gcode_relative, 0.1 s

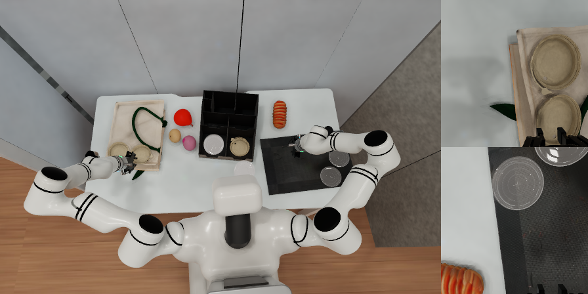R 370 -286 78, 23 1 -97, -97 4 -22, 22. L 332 404 120, 34 -7 -94, 92 -19 34, 23. Camera -40 37 1278, 34 0 -94, -4 -100 -1

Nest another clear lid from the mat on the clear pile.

T1 G91 G1 X0.1 Y-14.6 Z-1.3 A-0.1 B0.3 C-0.2 S22.8
T2 G91 G1 X0.0 Y0.0 Z0.0 A0.0 B0.0 C0.0 S23.1
